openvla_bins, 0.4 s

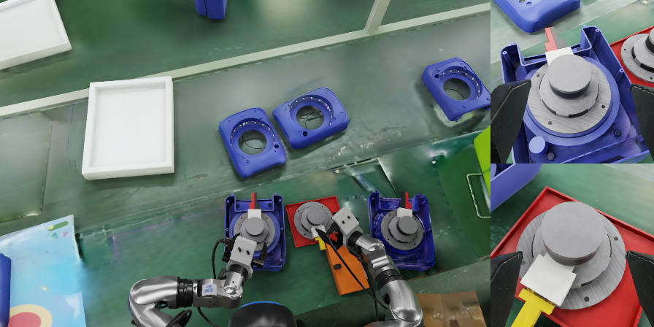R 234 169 1114, -53 -30 79, 75 -59 28, 67. L 15 202 1013, 30 -54 79, 94 31 -15, 67. Camera 1167, 0 -42 -91

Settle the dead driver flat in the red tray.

120 123 143 130 128 130 211 128 128 128 128 128 128 211
